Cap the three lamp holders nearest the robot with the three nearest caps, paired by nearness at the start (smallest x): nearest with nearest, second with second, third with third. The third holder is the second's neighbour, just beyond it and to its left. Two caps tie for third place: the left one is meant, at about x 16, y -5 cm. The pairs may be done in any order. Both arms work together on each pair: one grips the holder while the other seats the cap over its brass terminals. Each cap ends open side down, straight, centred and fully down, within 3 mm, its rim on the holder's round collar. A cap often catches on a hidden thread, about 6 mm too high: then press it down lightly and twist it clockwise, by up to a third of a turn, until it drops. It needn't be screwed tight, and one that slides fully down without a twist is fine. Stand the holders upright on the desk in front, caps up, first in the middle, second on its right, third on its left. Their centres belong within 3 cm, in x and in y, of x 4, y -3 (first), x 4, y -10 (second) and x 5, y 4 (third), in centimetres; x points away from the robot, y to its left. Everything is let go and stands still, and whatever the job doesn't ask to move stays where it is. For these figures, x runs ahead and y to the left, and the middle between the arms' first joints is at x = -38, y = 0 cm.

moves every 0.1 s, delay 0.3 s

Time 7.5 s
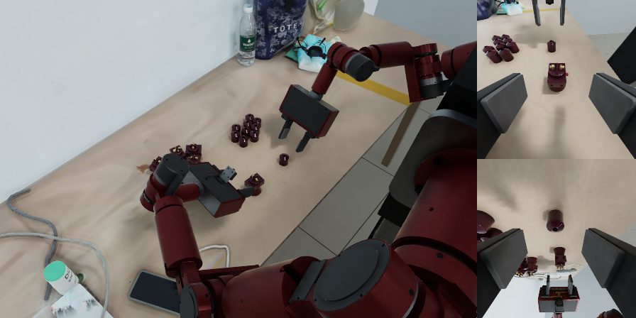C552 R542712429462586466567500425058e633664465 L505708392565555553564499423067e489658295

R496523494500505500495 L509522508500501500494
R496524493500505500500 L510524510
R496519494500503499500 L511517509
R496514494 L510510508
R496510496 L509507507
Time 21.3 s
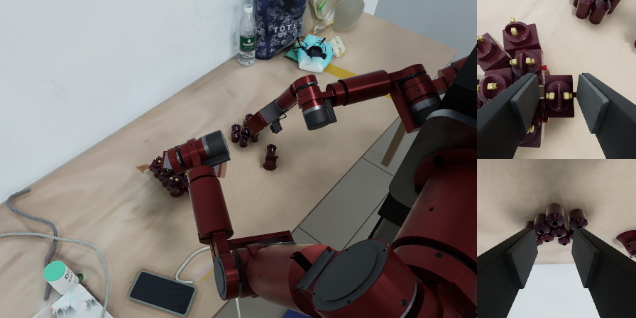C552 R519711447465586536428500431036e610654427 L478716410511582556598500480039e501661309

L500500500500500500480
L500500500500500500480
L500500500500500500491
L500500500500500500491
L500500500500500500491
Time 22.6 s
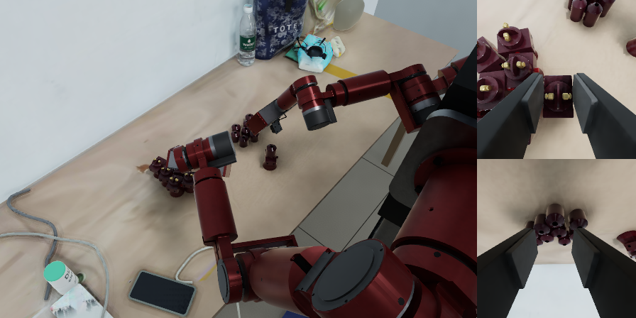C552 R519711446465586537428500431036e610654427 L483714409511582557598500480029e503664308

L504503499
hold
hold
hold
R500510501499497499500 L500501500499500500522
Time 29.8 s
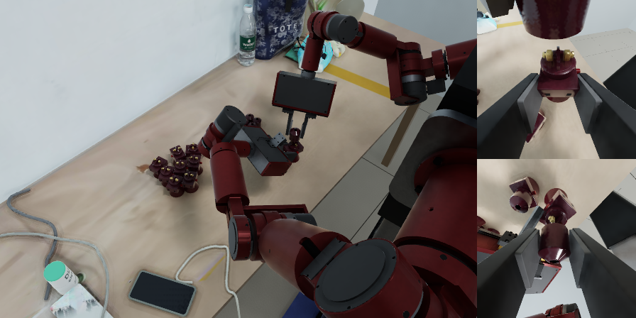C552 R541690418485588455595500468028e614655451 L538705416573555541550500413033e506654323

R501506499
R501508499499500500490
R501508499
R501507500
R500505500
R500505500
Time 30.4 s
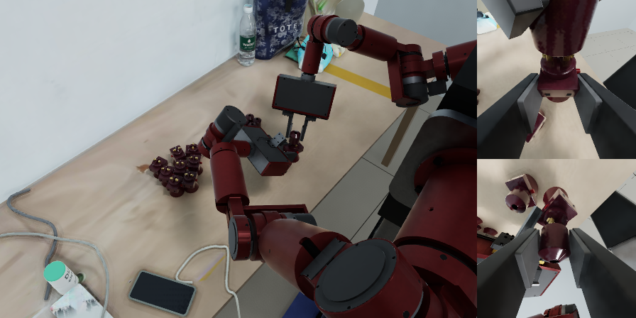C552 R542693417485587453595500469028e615656450 L538705415573555541549499413033e506654323

R500505500
R500505500
R501505500
R501503500e502504495
R500502501e501503496 L501498501
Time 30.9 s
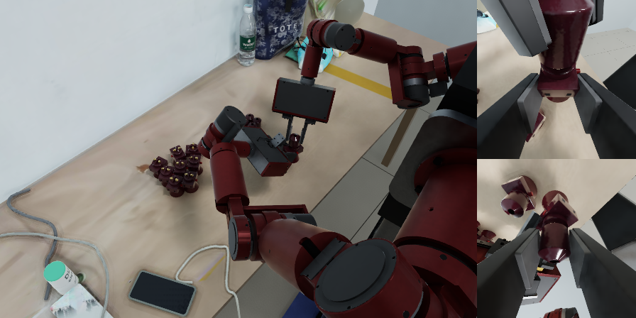C552 R542696417485587453595500469028e615657450 L538706415573555541549499413033e506654323

L501498501
L501498501
L501498501
L500498501
L500498502
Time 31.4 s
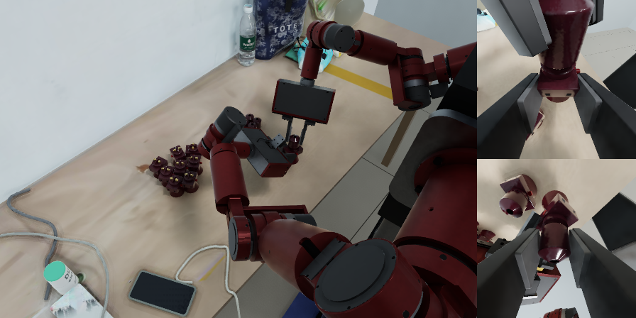C552 R541696417484587453595500469028e616658449 L538706415573555541550499413033e506654322

L501498502
L501498501
L501498501
L501498501
L501498501
L501498501
R501501501500507500490 L501498501501495500490
R501501501500513500490 L501498500501491500490
R501502499499517500490 L502499498501488500490
R501503499499519500490 L502499498500486500490
R502503499500520499490 L503500497500486499490
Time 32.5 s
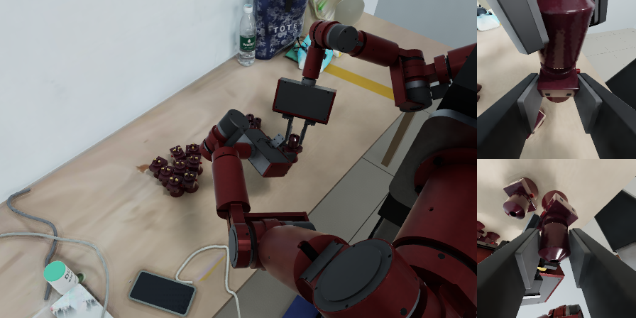C552 R541696417479587455592501460028e618660448 L538706415569556546556500417033e507659317

R502503499500521499490 L504500497501485500490
R502502498499520500490 L504501497501486500490
R502502498499519500490 L504501497500487499490
R502501498500516500490 L504501497500488500490
R502501498500514499490e507507481 L503501498500490500490
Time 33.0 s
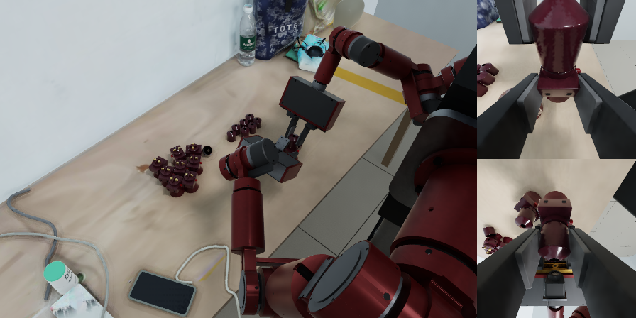C552 R541696418463587466569501427028e625667442 L538705415553555565577500437033e512672304

R501501498500508499490e503504487 L503500499500495499490
R501501498
hold
hold
hold
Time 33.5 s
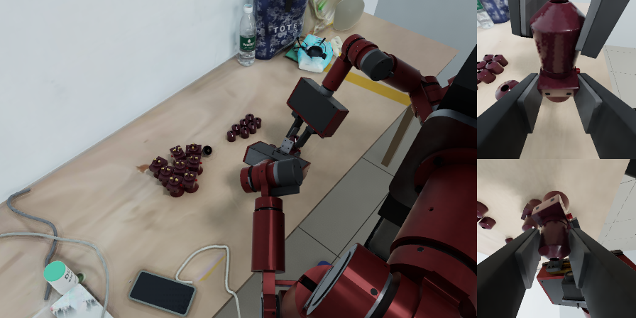C552 R542696417458587474553501415028e628671436 L539706414543555571586500448033e519678298

R500500500500500500514
R500500500500500500509
hold
hold
hold
hold
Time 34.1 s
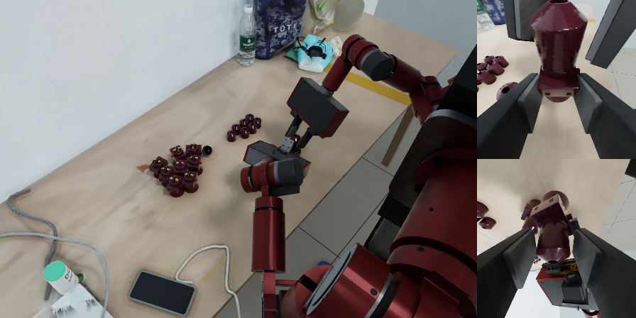C552 R542696417458587474553501415037e628671436 L539705415543555572586500448033e519678298

hold
R505490503
R509481506
R513478518492503501500
R517478529484506502500
R517487541477510502500 L501500506500494500490
R516495547471512502500 L503500512500488500490
R517497548471512501500 L508500520501481500490
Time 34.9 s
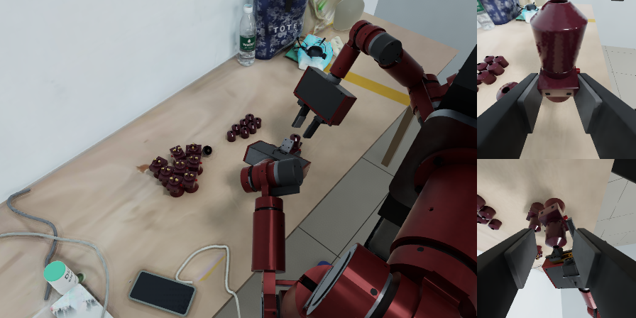C552 R548688424456583465549490414037e630672440 L539705415543555572586500448033e523679298

R517497547473511501500e513506515 L510500527502475499490
R511498535481508501500e508503510 L513506525502476498490
R506498523487506501500 L512513523501477498490e572490515
R504500512494503501500 L509523513500487498490
R501500504 L509532503499498498490
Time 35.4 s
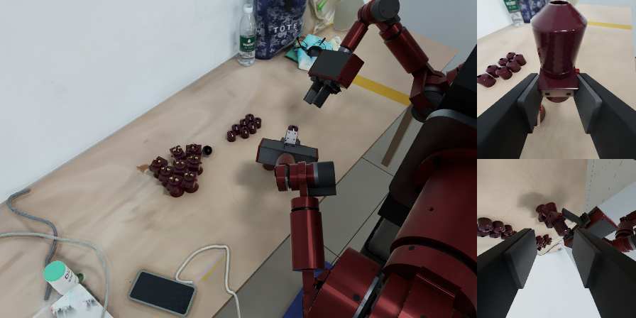C552 R557686446445557439534449421037e638676448 L540706426512553584599503484033e543681300

L501529500
L500524499e490503497
L500516500e488503497
L499510499
L500504500
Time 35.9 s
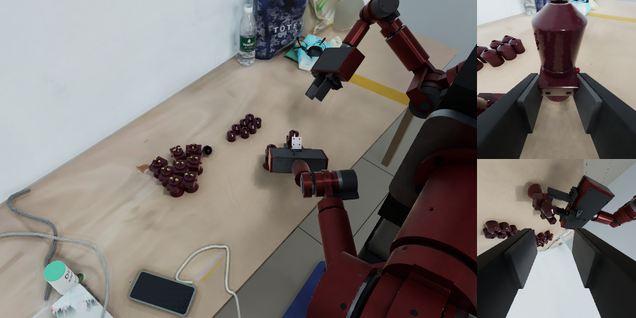C552 R558686449443554438532445423037e640676450 L543719429503553585600500496033e557679303

hold
hold
hold
hold
hold
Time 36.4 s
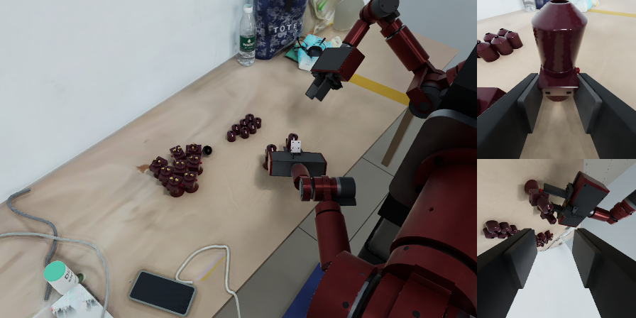C552 R558686449443554438532445423037e640676450 L543721429503553585600501496033e554680303

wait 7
L500501499500500500514
L500501499500500500510
hold
hold
hold
hold
L499490495
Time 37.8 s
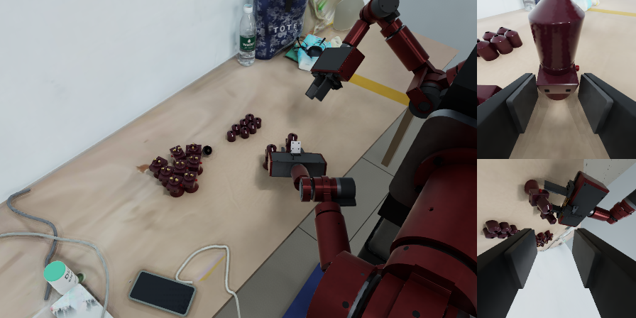C552 R558686449443554438532445423037e640676450 L543722429503553585600501496043e554680302

L499480490
L500464490497500499500
L501451491494500499500
L488449495493505507500
L475455497492510513500
L460473501494515520500
L451492502494520525500
